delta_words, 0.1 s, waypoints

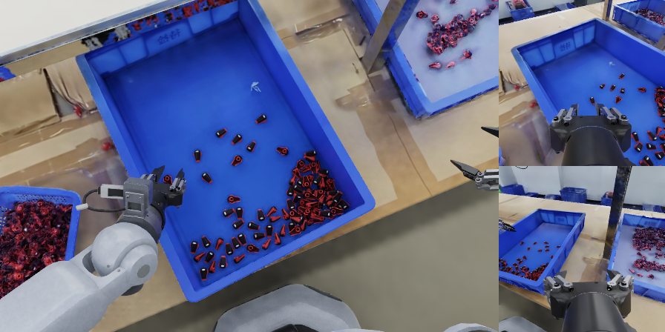R 401 880 274, -56 60 56, 71 1 70, 90. L -158 997 256, 12 75 65, 99 -2 -15, 37. Camera 1132, 0 97 26, 100 0 0

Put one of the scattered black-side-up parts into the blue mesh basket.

L right 30 down 66 away 38 tipnear 4 ccw 3 tipleft 1
